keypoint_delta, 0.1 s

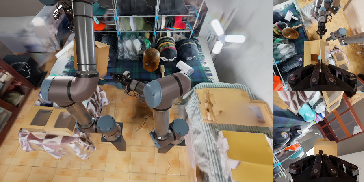R -203 748 617, -88 -6 48, -38 -53 -76, 1. L -336 481 699, -1 100 0, -42 0 -91, 3. Camera 1073, -2 85 53, 100 3 0

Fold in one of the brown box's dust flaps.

R500511480494490490499495496 L500500500502500504498500495
